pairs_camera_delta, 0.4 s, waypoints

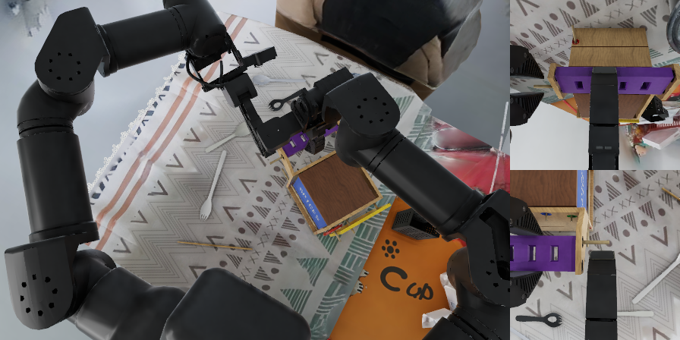R 113 -76 894, 1 22 98, -49 -85 19, 44. L 27 -46 878, 43 84 32, 24 23 -94, 17. Camera 1035, 0 -21 -98

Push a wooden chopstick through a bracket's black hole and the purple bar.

R: position x=+0 y=+0 z=+0 rotation rx=+0.1 ry=+0.0 rz=-0.1 grip=-44 | L: position x=-50 y=-7 z=-18 rotation rx=+6.3 ry=+14.2 rz=+13.3 grip=+2
